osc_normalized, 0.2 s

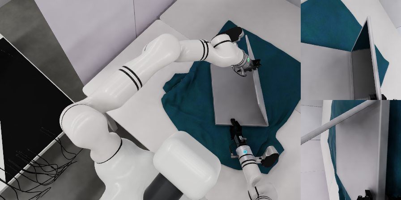R 463 -57 35, 65 65 -39, -29 -25 -92, 24. L 615 23 233, 58 -30 -76, 50 -61 62, 11. Camera -17 15 1048, 29 26 -92, 66 -75 0

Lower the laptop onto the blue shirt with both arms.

[0.000, -0.001, -0.008, 0.000, 0.000, 0.000, 1.00, 0.001, -0.001, -0.005, 0.005, -0.004, 0.000, 1.00]
